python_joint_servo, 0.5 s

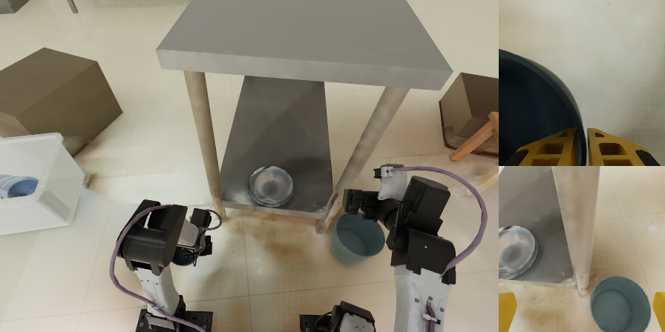R joints -19 52 64 -48 -15 -11, 272 -279 491, 82 -1 -57, -1 -100 0, 94. L joints -8 107 29 0 -6 -13, 258 212 104, 23 9 -97, 10 -99 -7, 6. Camera -75 19 1036, 62 2 -79, 3 -100 0
right.servo_j([-0.329, 0.901, 1.111, -0.845, -0.254, -0.186])
right.gripper.move(0.094)
left.servo_j([-0.148, 1.868, 0.505, 0.002, -0.111, -0.230])
left.gripper.move(0.006)

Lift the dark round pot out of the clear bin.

left.servo_j([-0.276, 1.922, 0.498, 0.035, -0.168, -0.402])
left.gripper.move(0.000)
